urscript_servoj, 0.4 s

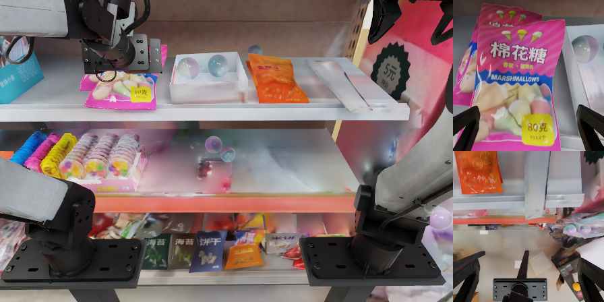R joints -22 63 92 -92 -10 -18, 190 -284 494, 48 1 -88, -1 -100 -2, 98. L joints -17 60 46 -22 -21 -12, 331 199 400, 84 12 -53, 11 -99 -3, 97. Camera -249 2 598, 80 -2 -60, -1 -100 1
servoj([-0.3757, 1.0997, 1.6058, -1.6143, -0.1830, -0.3184]) # right
rq_move(0) # right
servoj([-0.3042, 1.0441, 0.8095, -0.3784, -0.3710, -0.2073]) # left
rq_move(2) # left

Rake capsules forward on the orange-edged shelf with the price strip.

servoj([-0.1563, 0.9139, 0.8877, -0.6433, -0.2855, -0.2148]) # left
rq_move(1) # left
